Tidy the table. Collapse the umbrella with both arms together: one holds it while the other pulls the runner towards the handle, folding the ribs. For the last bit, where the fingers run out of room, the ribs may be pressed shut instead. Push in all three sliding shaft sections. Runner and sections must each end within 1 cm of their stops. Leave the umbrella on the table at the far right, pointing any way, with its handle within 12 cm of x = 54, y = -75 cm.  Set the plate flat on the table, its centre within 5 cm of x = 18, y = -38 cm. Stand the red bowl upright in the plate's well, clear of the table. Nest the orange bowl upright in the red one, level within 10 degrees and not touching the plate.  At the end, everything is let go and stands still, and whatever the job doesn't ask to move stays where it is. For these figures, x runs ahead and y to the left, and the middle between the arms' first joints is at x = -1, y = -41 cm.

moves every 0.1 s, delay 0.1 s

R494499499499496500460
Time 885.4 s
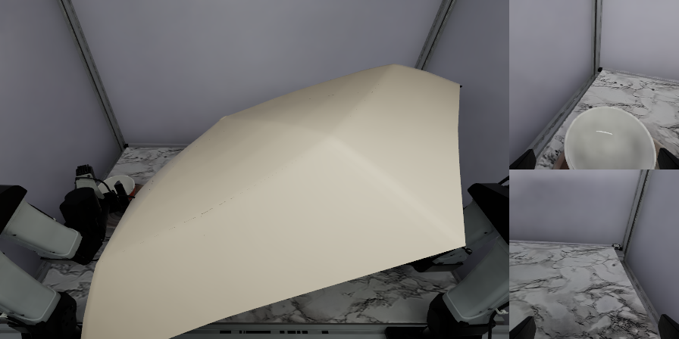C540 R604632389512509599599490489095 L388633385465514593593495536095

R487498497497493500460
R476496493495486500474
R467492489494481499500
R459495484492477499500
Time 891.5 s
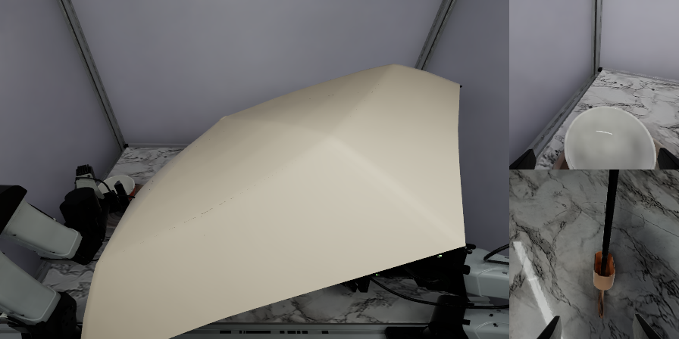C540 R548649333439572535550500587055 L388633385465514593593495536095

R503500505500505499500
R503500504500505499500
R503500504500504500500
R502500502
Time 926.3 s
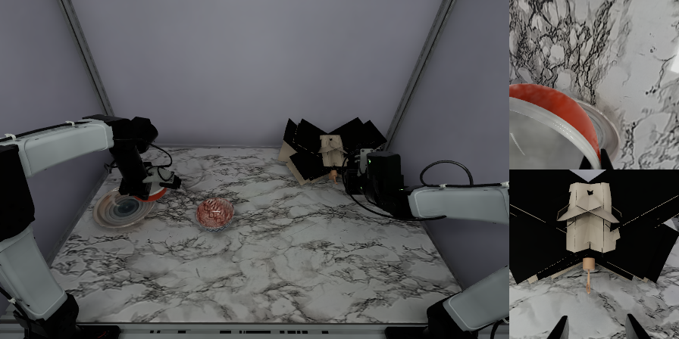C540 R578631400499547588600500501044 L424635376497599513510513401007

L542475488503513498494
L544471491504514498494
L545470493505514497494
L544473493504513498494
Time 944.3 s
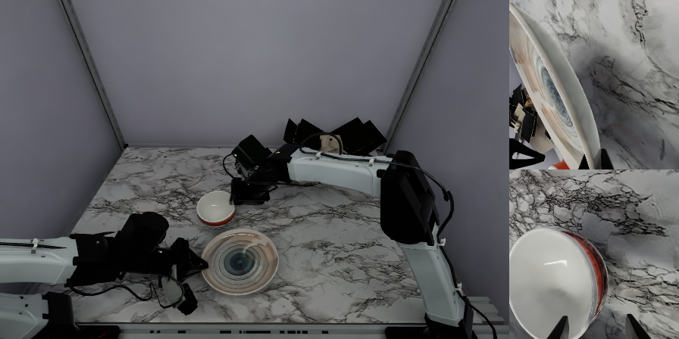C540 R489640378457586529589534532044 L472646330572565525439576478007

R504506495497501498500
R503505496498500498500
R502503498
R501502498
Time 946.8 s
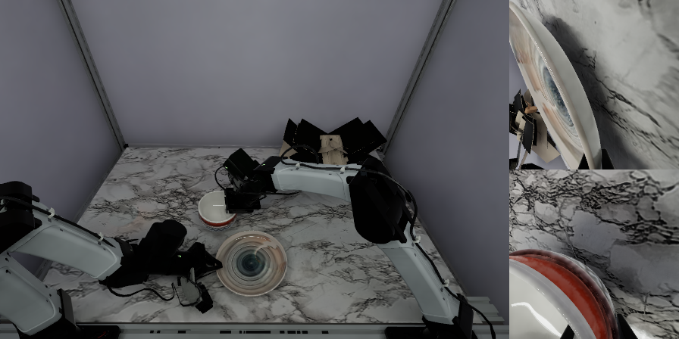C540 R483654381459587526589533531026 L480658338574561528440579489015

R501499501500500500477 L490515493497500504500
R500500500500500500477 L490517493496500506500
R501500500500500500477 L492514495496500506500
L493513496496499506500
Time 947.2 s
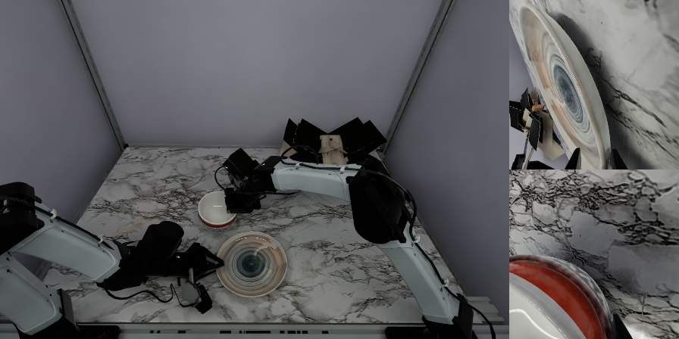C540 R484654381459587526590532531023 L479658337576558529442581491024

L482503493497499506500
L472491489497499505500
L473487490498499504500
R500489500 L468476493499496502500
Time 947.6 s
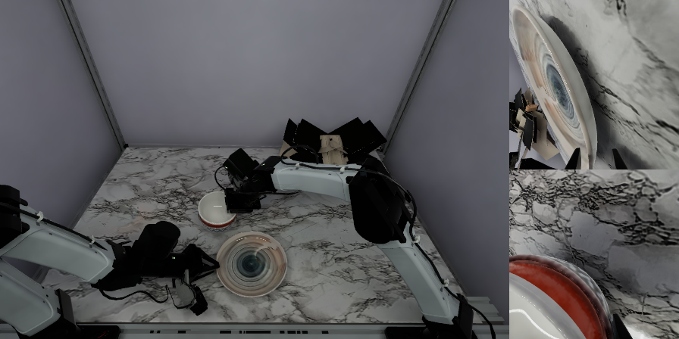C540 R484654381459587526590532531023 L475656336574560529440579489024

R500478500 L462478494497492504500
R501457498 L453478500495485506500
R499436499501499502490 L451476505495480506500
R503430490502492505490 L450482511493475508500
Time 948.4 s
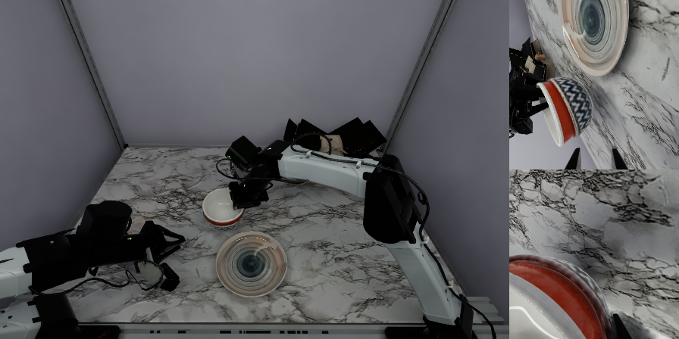C540 R491644374465592519588526539023 L456635340566557549448582475024

R514458461503473512490 L490506501496493505500
R509463464504473514490 L494501502498495503500
R505468467504475515490 L496498503499496502500
R501471474503479514490 L497496503500497501500
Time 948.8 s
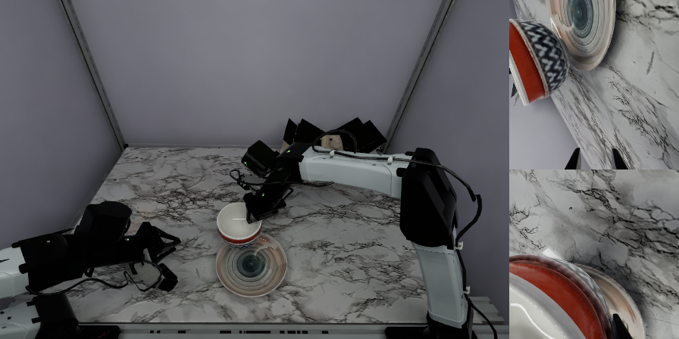C540 R501642361464593507577526558023 L453637340561562550446578469024

R496475480503483514490 L499496503
R492478485503486514490 L500497501
R493480486502488514490
R492479488502489513490
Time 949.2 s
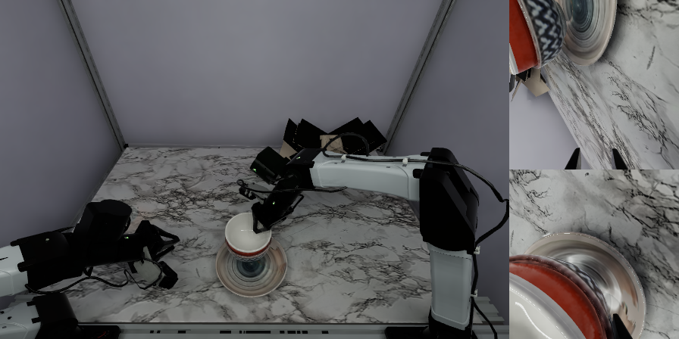C540 R504643355462593501568527569023 L453637340559563551446578467024

R490477490502491514490
R489475491502492514490
R490475491502493514490
R490475491501493513490
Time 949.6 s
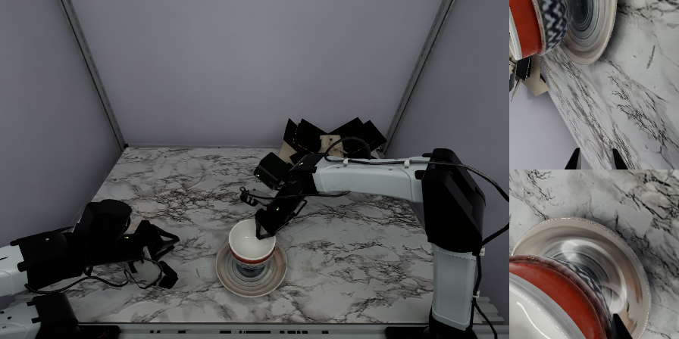C540 R506646352461592499563527573023 L452637340559563551446578467024

R490476490501494513490
R489475492501495513490
R488475493501496512490
R487473495500497512490
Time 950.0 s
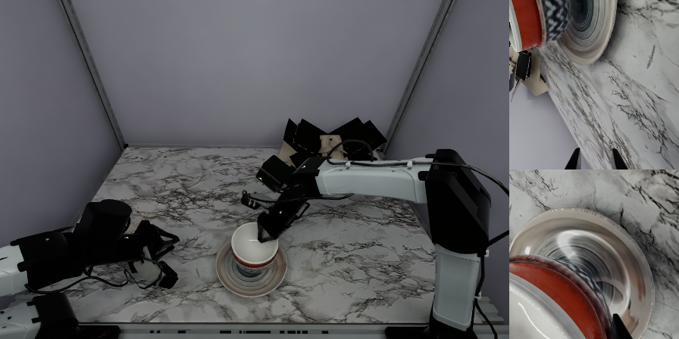C540 R507647351461592498560527575023 L452637340559563551446578467024

R486472496500497512490
R487472497500497512490
R486472496500497512490
R487474497501498511490
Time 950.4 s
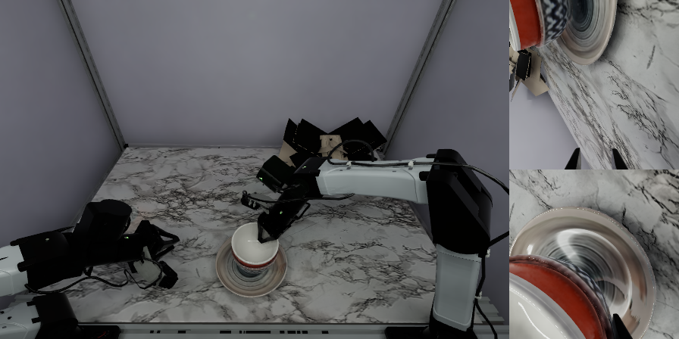C540 R507646350459591497559529576023 L452637340559563551446578467024

R489480498500498509490
R493489499500499506490
R497499500
R499504500
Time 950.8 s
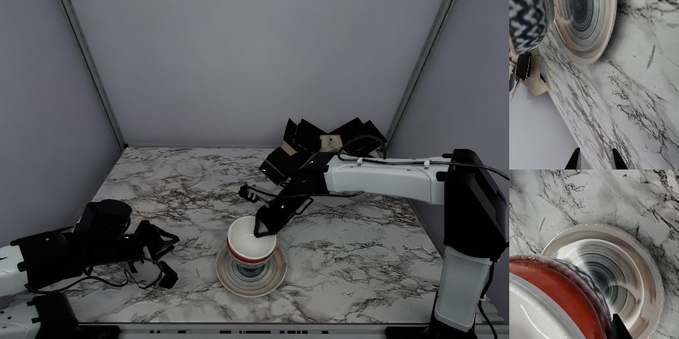C540 R504639350451587497554533577023 L452637340559563551446578467024

R501504501
R501505500
R502505500
R502505500
R502505500
R502505500
R502504500
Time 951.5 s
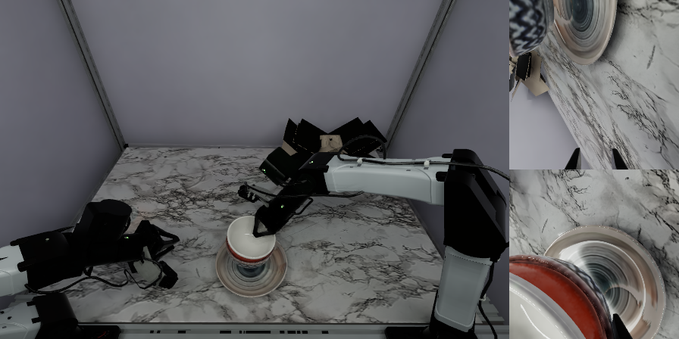C540 R503639350450587497554534577023 L452637340559563551446578467024

R501503500
R501503501
R501503501
R501502501
R501502501
R501502501
R501502501
R501502501
R502508503500500494490
R504514505500500490490
R505522507501500487490
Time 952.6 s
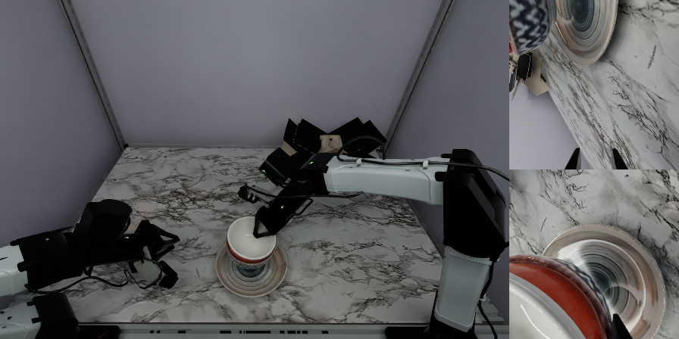C540 R504640350452587496554533577023 L453636340559562551446578468024

R505523507502500487490
R504521504502499491490
R502519503502499495490
R500517502502499498490
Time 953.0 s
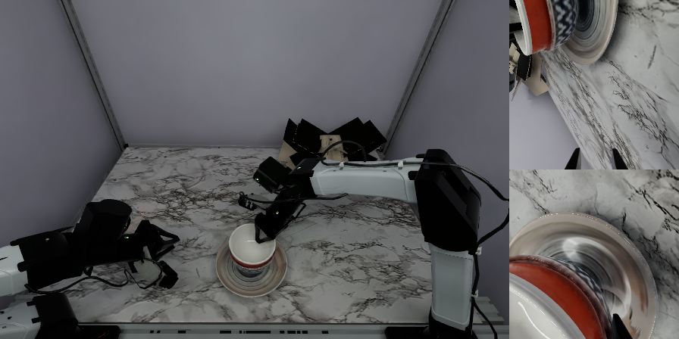C540 R505649352462592496559528576023 L453636340559562551446578468024

R499517502
R500515501
R500510500
R502510499
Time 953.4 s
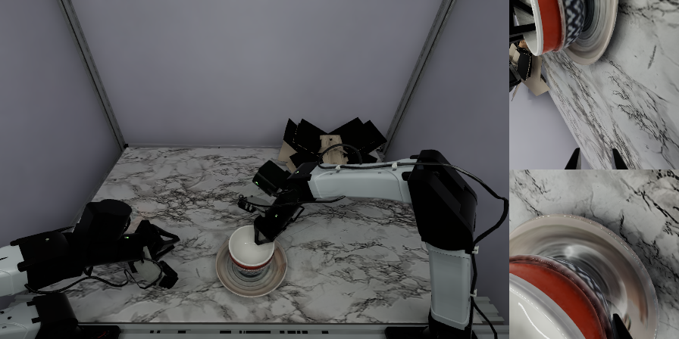C540 R505652352460592497559528576023 L453636340559562551446578468024

R504510498501499497490
R504510498501499496517
R504510498500499496517
R505510497500499496516
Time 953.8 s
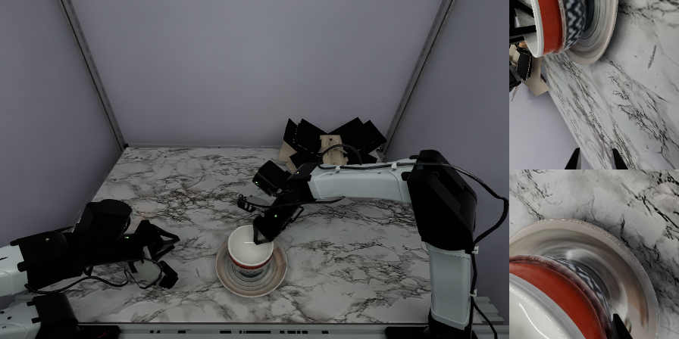C540 R504652353459591498558528576030 L453636340559562551446578468024

R506510496500499496500
R506509496500499496500
R505506497500499497500
R503503499
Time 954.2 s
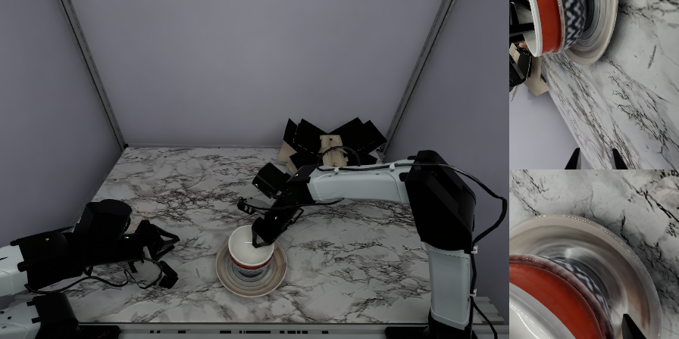C540 R504653352460592498558527577038 L453636340559562551446578468024

R508489499
R513476499
R518463501
R522450504
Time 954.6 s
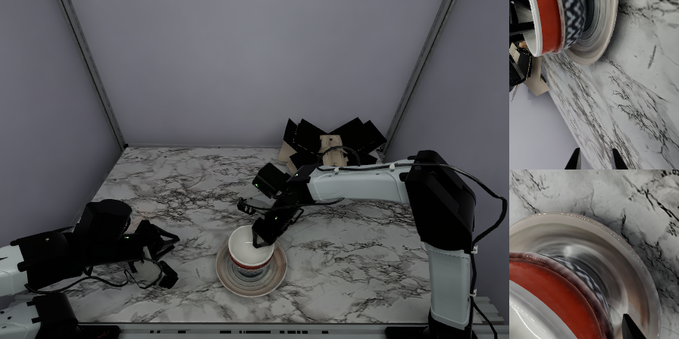C540 R505653352462592497558526577038 L453636340559562551446578468024

R525436513
R530429522
R535429528501501503500
R539433527
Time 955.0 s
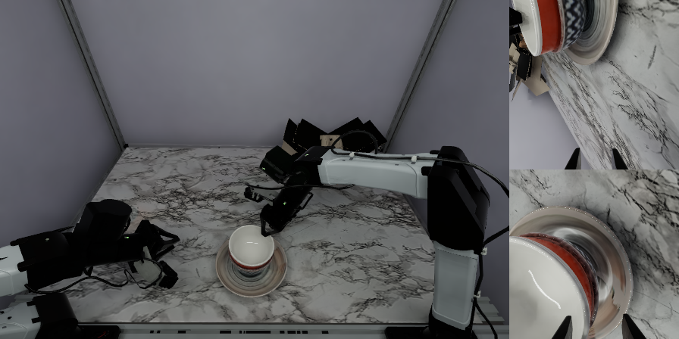C540 R511641356464593498558525577038 L453636340559562551446578468024

R530451514
R519467501498498501500
R509480492497498501500
R503483491498498503500
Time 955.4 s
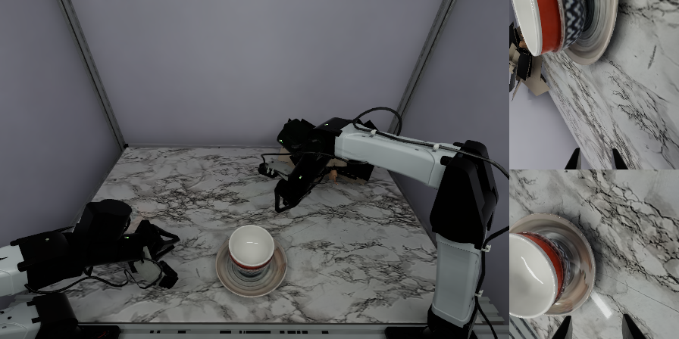C540 R520631364465594499560523577038 L453636340559562551446578468024

R500481494499499504500
R498481496500500505500
R499481497500500505500
R499484499501500504500
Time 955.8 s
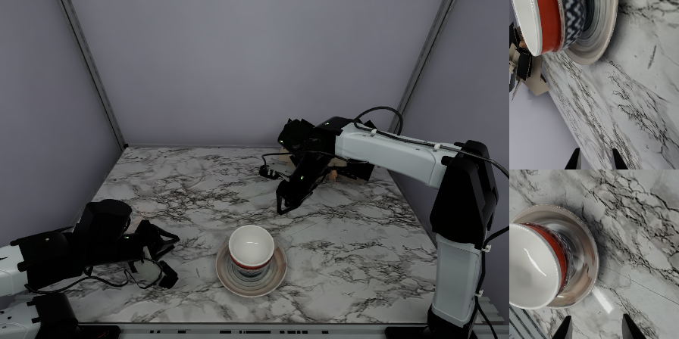C540 R520630362465594497559525577038 L453636340559562551446578468024

R500489500
R500496501
hold
R500503501
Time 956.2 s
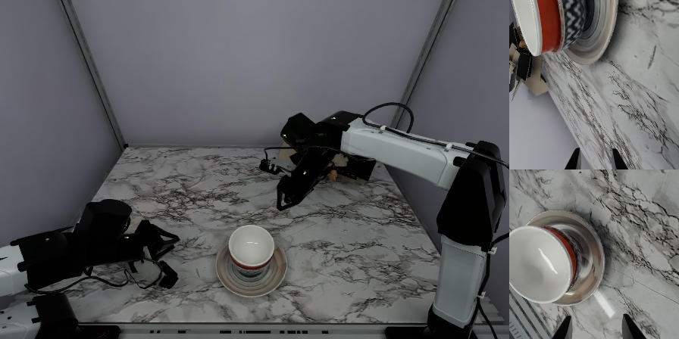C540 R520625362462592497558526577038 L453636340559562551446578468024

R500503501
R500503501
R500503501
R500503501
R500503501
R500503501
R500503501
R500503501
R500503501
R500503501
R500503501
R500503501
R500503501
R500502501
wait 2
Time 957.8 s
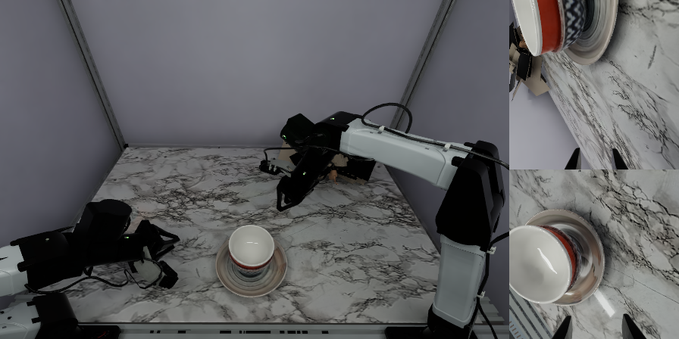C540 R520626362462593497558526577038 L453636340559562551446578468024

hold
hold
hold
hold
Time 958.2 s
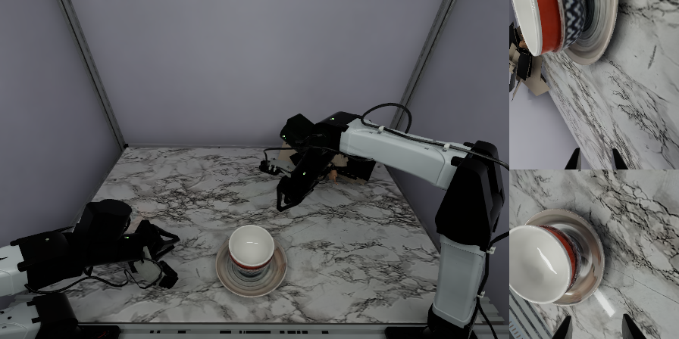C540 R520626362462593497558526577038 L453636340559562551446578468024

hold
hold
hold
hold
